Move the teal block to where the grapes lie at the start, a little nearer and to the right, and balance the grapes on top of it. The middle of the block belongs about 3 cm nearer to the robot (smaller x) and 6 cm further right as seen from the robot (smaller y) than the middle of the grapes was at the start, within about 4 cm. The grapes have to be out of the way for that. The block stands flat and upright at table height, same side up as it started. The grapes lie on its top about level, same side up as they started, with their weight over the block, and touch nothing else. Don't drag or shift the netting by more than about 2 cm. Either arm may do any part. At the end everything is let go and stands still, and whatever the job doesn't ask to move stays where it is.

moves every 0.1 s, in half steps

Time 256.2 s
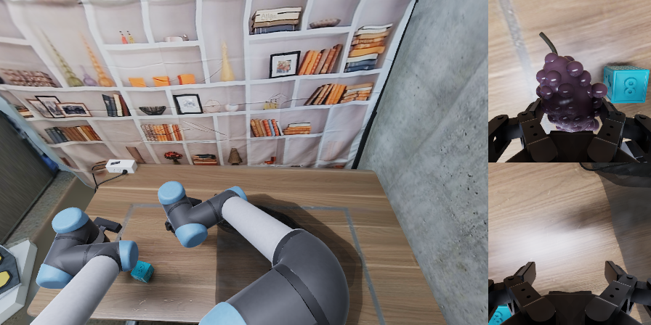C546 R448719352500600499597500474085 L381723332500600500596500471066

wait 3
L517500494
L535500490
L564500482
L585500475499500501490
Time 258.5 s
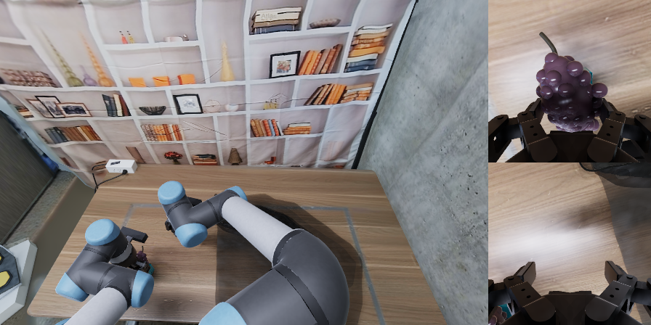C546 R448718352500600499597500474085 L402728326499600499596501471066

L500498500500500500519
L500498500500500500519
L500498500500500500519
L500488500500500500515
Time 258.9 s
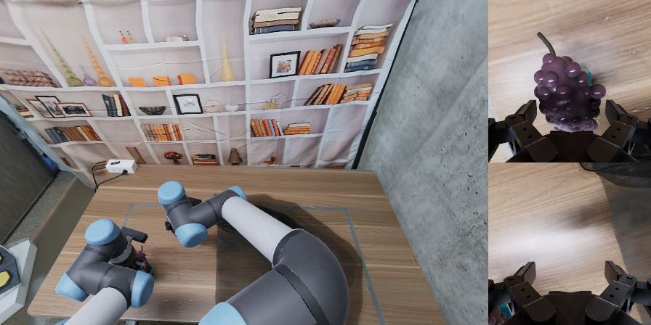C546 R448718352500600499597500474085 L402728326499600499596501471085

L500478500
L501454501
L500434503
L500410503
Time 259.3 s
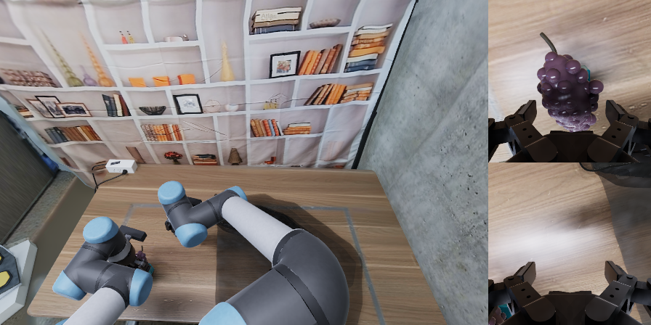C546 R448718352500600499597500474085 L402724325499600499596501471085

L500392503
L500390503
L500394503
L500420500
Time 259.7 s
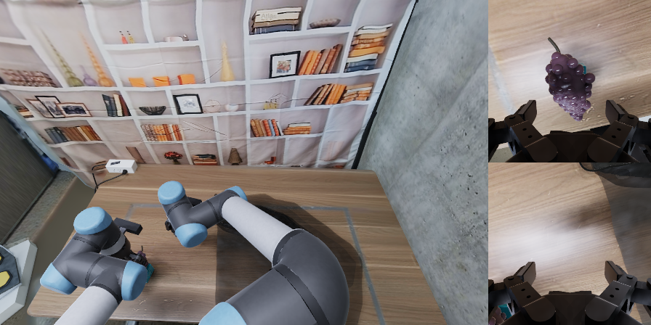C546 R448718352500600499597500474085 L402712326499600499596501471085

L500446500
L500468500
L500482503
L500490503
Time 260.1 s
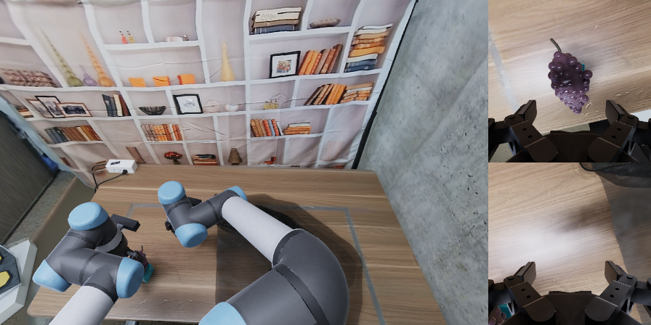C546 R448718352500600499597500474085 L402708325499600499596501471085

L500494503
hold
hold
hold
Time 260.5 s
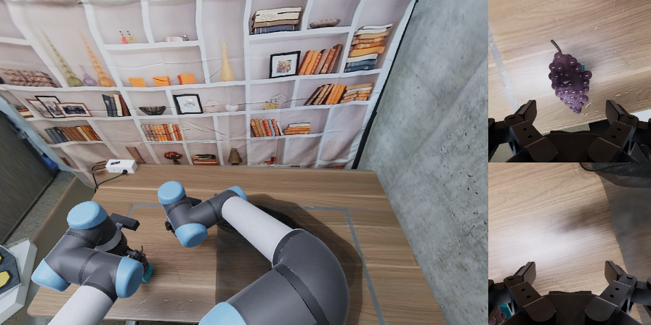C546 R448718352500600499597500474085 L402707326499600499596501471085

hold
hold
hold
hold
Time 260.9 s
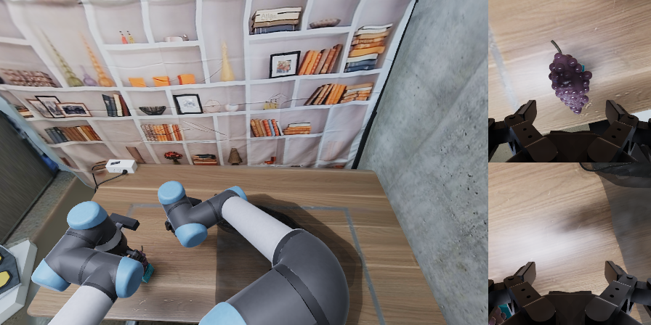C546 R448718352500600499597500474085 L402707326499600500596501471085

hold
hold
hold
hold
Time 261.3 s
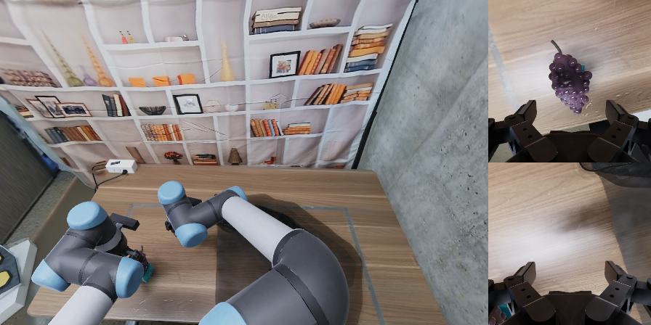C546 R448718352500600499597500474085 L402707326499600500596501471085

hold
hold
hold
hold
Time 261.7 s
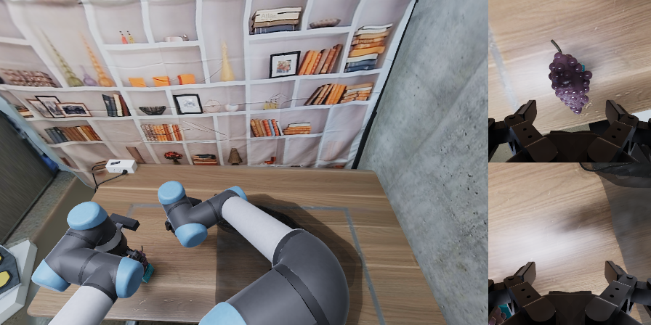C546 R448718352500600499597500474085 L402707326499600500596501471085

done
